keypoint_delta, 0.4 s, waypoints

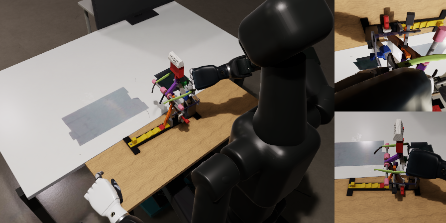R 91 844 903, -42 85 31, -81 -20 -56, 4, tips -30 94 167, -32 126 174, -33 99 117, -52 101 114, -69 103 109. L -191 892 533, -13 49 86, -73 -64 25, 32, tips -7 85 173, -7 137 185, 6 98 122, 25 101 123, 44 103 122. Camera 1054, 0 74 68, 100 0 0

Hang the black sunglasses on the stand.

R500512500496499494504500499t500500500i500501500m500500500 L500500500497497501504502499t500501500i500499500
